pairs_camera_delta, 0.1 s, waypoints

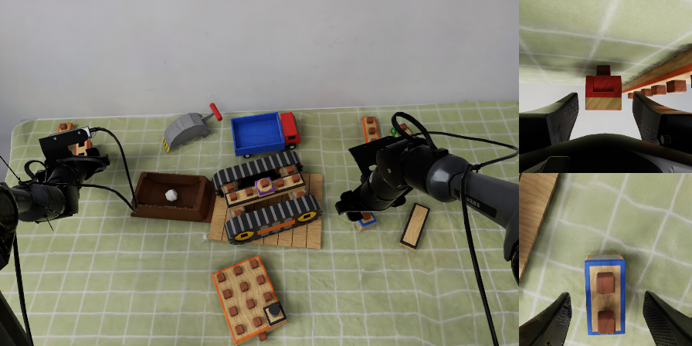R 205 68 737, -1 39 92, 94 -30 14, 58. L -401 -42 850, -20 -42 88, -96 25 -10, 57. Camera 711, -5 -54 -84

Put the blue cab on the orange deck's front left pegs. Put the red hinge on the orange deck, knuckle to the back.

R: position x=+0 y=+7 z=+14 rotation rx=+0.2 ry=+0.0 rz=+0.4 grip=+1 | L: position x=-2 y=-9 z=+11 rotation rx=-0.2 ry=+0.1 rz=-0.2 grip=+1
